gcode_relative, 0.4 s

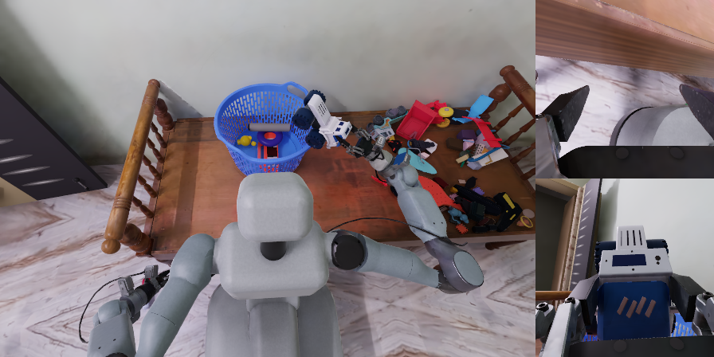R 402 -271 421, 46 80 39, 83 -54 13, 62. L 43 387 6, 60 -42 -69, -6 -88 48, 91. Camera -196 26 1117, 51 -3 -86, -6 -100 0

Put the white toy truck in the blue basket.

T1 G91 G1 X37.5 Y43.2 Z15.0 A-6.0 B0.7 C5.3 S21.3
T2 G91 G1 X-10.8 Y33.1 Z-45.7 A2.8 B2.0 C2.0 S91.5
